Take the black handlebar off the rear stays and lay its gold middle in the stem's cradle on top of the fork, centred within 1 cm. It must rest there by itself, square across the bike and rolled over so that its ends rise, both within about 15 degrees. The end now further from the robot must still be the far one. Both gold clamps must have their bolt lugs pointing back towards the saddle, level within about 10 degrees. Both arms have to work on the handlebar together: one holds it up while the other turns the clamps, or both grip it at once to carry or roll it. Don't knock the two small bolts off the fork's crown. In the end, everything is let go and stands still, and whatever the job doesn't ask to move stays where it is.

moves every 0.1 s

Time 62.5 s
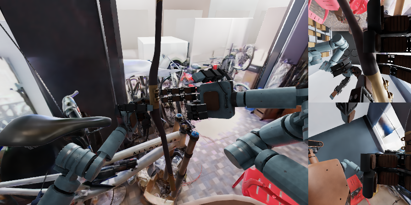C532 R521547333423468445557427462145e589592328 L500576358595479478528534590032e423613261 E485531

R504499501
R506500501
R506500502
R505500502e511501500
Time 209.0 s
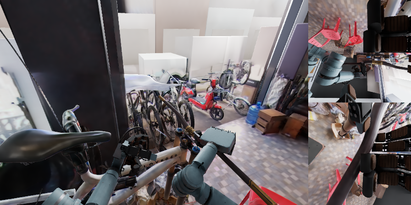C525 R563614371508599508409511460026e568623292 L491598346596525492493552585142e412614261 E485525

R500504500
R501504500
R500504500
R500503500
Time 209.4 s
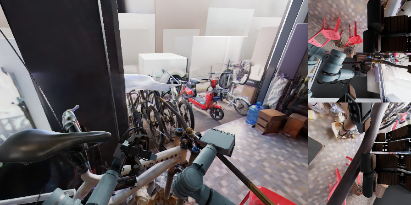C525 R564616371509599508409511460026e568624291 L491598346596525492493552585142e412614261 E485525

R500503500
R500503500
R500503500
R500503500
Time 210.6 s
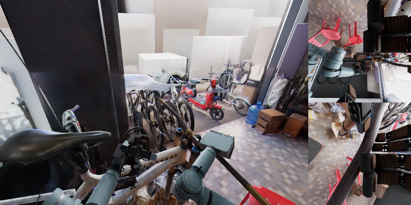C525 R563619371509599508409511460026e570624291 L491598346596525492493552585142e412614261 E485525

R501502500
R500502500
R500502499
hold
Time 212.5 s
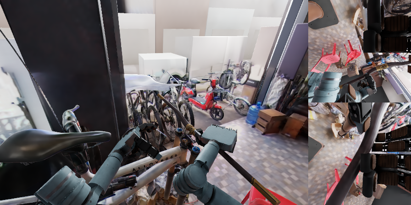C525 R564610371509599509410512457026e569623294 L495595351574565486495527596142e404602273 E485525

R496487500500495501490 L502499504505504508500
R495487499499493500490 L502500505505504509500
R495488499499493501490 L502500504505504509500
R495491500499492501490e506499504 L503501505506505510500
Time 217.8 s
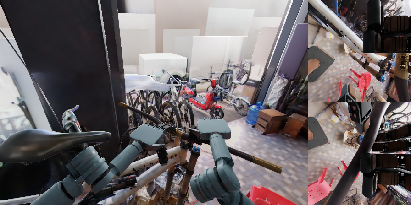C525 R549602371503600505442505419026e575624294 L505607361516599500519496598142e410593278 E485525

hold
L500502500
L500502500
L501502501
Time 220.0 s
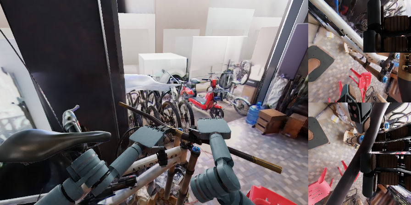C525 R549602371503600505442505419026e575624294 L504609360517599500519497598142e410595278 E485525

L500501499
L500502499
hold
L500501500
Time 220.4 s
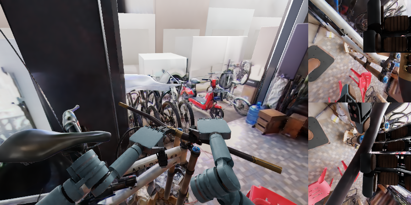C525 R549602371503600505442505419026e575624294 L504610360517599500519497598142e410595277 E485525

L499501499
L499501499
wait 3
L500501500
L500501501501501501500
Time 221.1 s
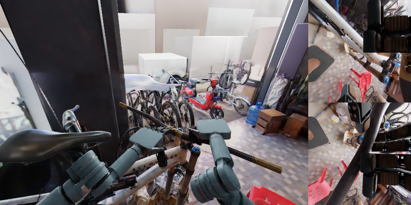C525 R549602371503600505442505419026e575624294 L504611360517599500519497598143e410596277 E485525

L499501501502501502500
L498501501502501502500
L500501500
hold
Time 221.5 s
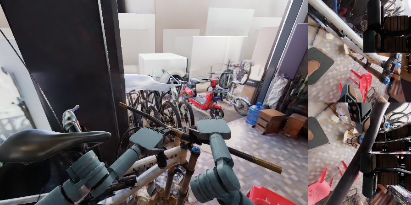C525 R549602371503600505442505419026e575624294 L504611360515599501520495598143e410595277 E485525

hold
hold
L499497499
L498494498
R506500500501504500490 L498492498
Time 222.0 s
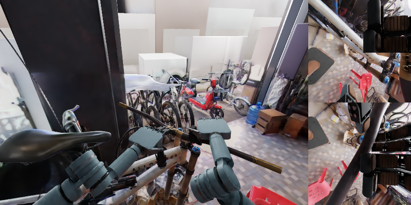C525 R549602371502600505441506420026e575624294 L503610360515599501520496598143e409595278 E485525

R512500499501509501490 L498493497
R510500498500508500490 L499495498
R510499499500508500490 L499493497
R512500499501510501490 L497490495
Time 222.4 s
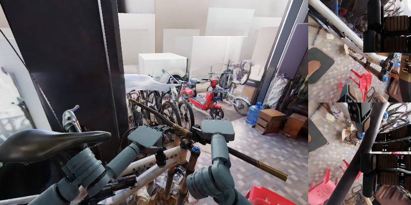C525 R555602371503600506430506429026e573624294 L503607358515599501520496598143e407594278 E485525

R508500499501506501490 L498492496
R506501499500505500490 L496494495
R507501499501508501490 L493493493
R508501500501508501490 L492492493
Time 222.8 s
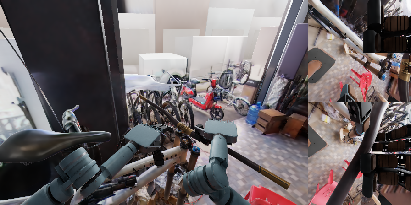C525 R558603370502600507423506437026e572623295 L500603356515599501520496598143e404594279 E485525

R505500500500504500490 L495495496
R502501500500503500490 L494498495
R503502500500505500490 L490500493
R504502500500505500490 L488499493
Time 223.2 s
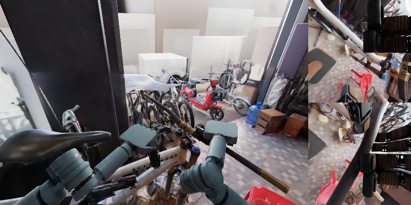C525 R560603370502600507419506442026e571622295 L497602353515599502520495598143e400594278 E485525

R504502500500505500490 L488499493
R503502500500504500490 L491499495e493507496
R504505501501506501490 L496500498e499506497
R506509501501508501490
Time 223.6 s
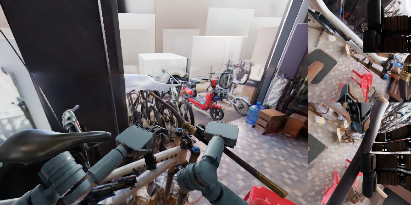C525 R562605370502600508414506450026e570622296 L494602351514599502520495598143e397596277 E485525

R505510501500507500490
R503505500499504499490
R502505500499502499490
R502507501501503501490
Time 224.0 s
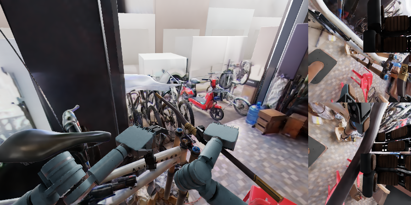C525 R563608371502600509411505456026e569622296 L494602351514599502520495598143e397596277 E485525

R502508500500503500490
R502507500500502499490
R502505501500502500490
R501505500e503499503
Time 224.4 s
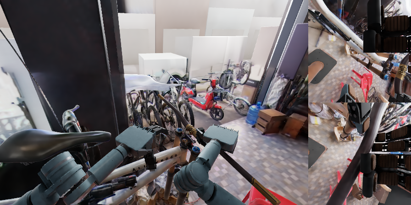C525 R564611371502600508409505458026e569622295 L494602351514599502520495598143e397596277 E485525

R501505500
R501504501
R501504500500501500490
R501504500
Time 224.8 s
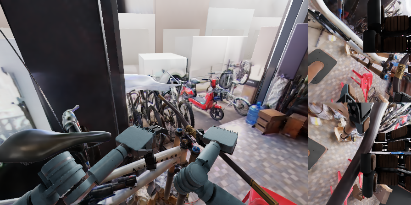C525 R564613371501600508409505459026e570622295 L494602351514599502520495598143e397596277 E485525

R500503500
R500502500
R500502500
R500503500
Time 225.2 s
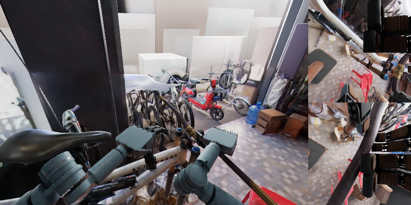C525 R564614371501600508409505459026e570623295 L494602351514599502520495598143e397596277 E485525

R500503500
R500502500
R500502500
hold
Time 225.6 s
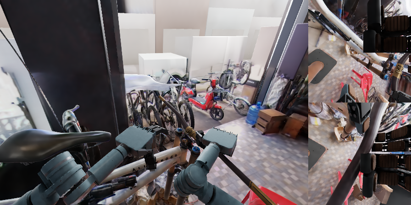C525 R564615371501600508409505459026e571623294 L494602351514599502520495598143e397596277 E485525

R500501499
R500502500
R500503500
R500502500
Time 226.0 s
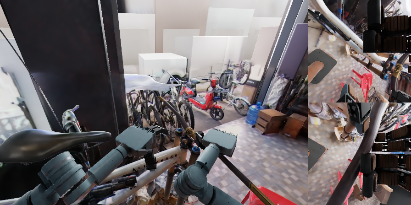C525 R564616371501600508409505459026e571623294 L494602351514599502520495598143e397596277 E485525

R500502500
R500502500
R500502500
hold
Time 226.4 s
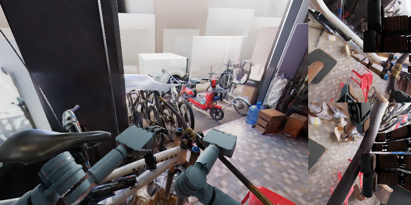C525 R564617371501600508409505459026e571623294 L494602351514599502520495598143e397596277 E485525

hold
hold
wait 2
R500502500
R500503500500501501490
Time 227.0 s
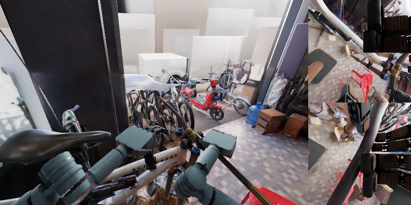C525 R564617371501600508409505460026e571624293 L494602351514599502520495598143e397596277 E485525

R500503500
R500503499500500501490
hold
R500502500
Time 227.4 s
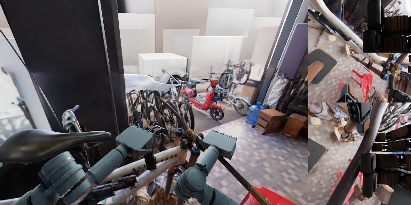C525 R564619371501600508408504460026e571624293 L494602351514599502520495598143e397596277 E485525

R500502500
R500502500500500501490
R500502500
R500502499
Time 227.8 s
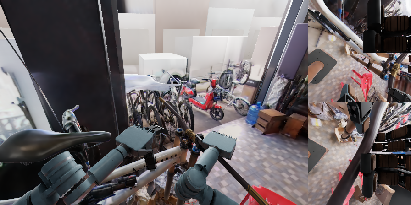C525 R564619371499600508408503460026e572624292 L494602351514599502520495598143e397596277 E485525

R500502500
R500502500
R500502500
R500502500
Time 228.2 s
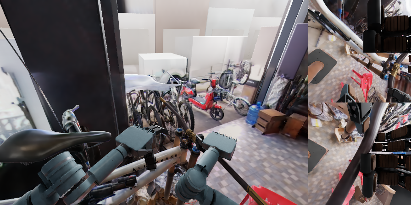C525 R564620371499600509408502460026e572624292 L494602351514599502520495598143e397596277 E485525

R500502500
R500502500
hold
hold
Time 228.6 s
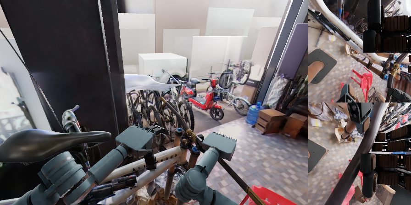C525 R564621371499600509408503460026e572624292 L494602351514599502520495598143e397596277 E485525

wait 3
R500500500500500500514
hold
hold
R500500500500500500490
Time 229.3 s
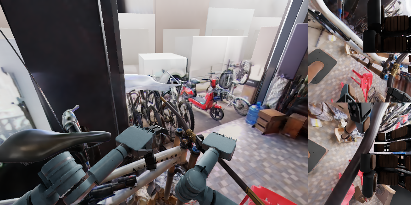C525 R564621371499600509408503460030e572624292 L494602351514599502520495598143e397596277 E485525

R500500500500500500488
hold
hold
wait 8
R500500500500500500507
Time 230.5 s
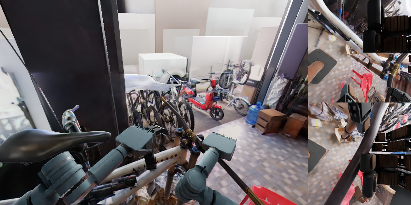C525 R564621371499600509408503460026e572624292 L494602351514599502520495598143e397596277 E485525

R500500500500500500507
hold
hold
hold
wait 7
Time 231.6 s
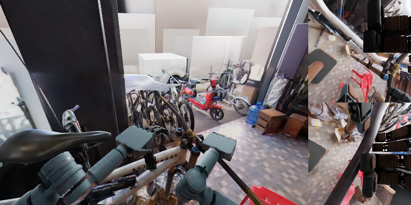C525 R564621371499600509408503460028e572624292 L494602351514599502520495598143e397596277 E485525

R500500500500500500474
R500500500500500500474
R500499500500500500482
R500499500500500500481
R500500500500500500481
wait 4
R500498500
R500496500501500500490
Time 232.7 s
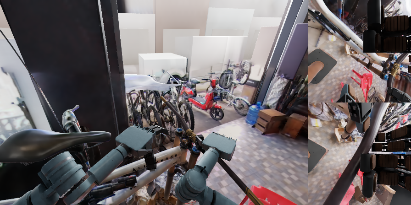C525 R564621371499600509408503460026e572624292 L494602351514599502520495598143e397596277 E485525

R500496500502500498490
R500497500502501496490
R500500499501501497490
R499502499
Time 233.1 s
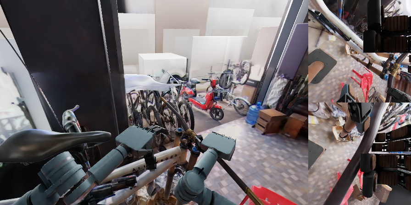C525 R564620371503599511408507461026e572624292 L494602351514599502520495598143e397596277 E485525

R499502500
R500502500
R500502500
hold
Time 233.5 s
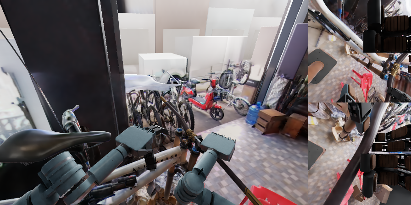C525 R563621371503599512408507461026e572624292 L494602351514599502520495598143e397596277 E485525

hold
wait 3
R500500500500500500514
hold
hold
